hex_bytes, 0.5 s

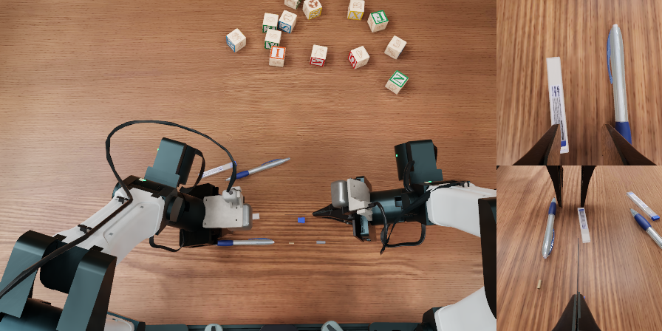R 131 840 189, -90 43 -1, 0 1 100, 0. L -36 872 177, 58 82 -2, 0 -2 -100, 29. Camera 898, 0 95 32, 100 0 0

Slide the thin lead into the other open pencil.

80A7FE7FF7FC8077FDFFF81E8DB81A8088727EBAC8
